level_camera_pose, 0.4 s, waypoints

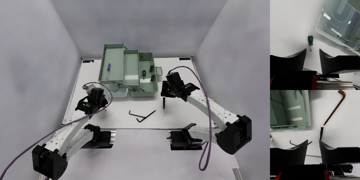R 192 703 382, -14 81 57, 98 19 -3, 42. L -255 741 338, -21 73 65, 88 -15 45, 49. Camera 854, -2 86 51, 100 2 0
R548676345486581557598519497042 L436685334479573565588485545049

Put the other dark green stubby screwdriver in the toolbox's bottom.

R552686340500584555599507490042 L434691337474570566583481553050
